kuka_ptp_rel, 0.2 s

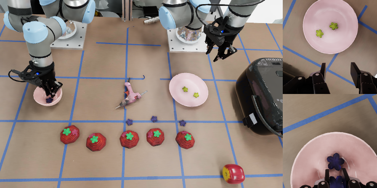R joints 77 -83 145 -171 -92 9, 434 -349 38, 28 -12 -95, -38 -92 0, 23. L joints -69 -66 -125 -78 89 80, 347 360 236, 0 0 -100, -86 -51 0, 44. Camera 857 11 802, -49 7 -87, 2 100 7

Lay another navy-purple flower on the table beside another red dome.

R: PTP_REL {A1 0.68, A2 -7.02, A3 -1.19, A4 8.23, A5 -0.22, A6 0.65}
R: GRIP(0.0)
L: GRIP(43.5)
